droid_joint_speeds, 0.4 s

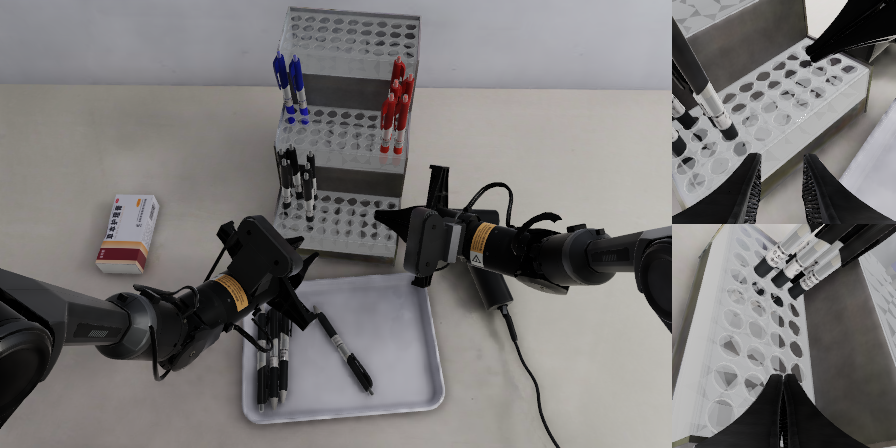R joints 14 127 -56 -57 -49 -24, 423 -36 75, 45 80 -38, 74 -11 66, 0. L joints -29 109 -32 11 -44 7, 352 76 91, 70 -54 -47, -68 -71 -20, 23. Camera 12 5 718, 52 4 -85, 4 -100 -2

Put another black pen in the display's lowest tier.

[-0.01, 0.00, 0.00, -0.01, 0.00, 0.00, 1.00, -0.18, -0.20, -0.08, 0.01, 0.64, 0.47, 0.78]
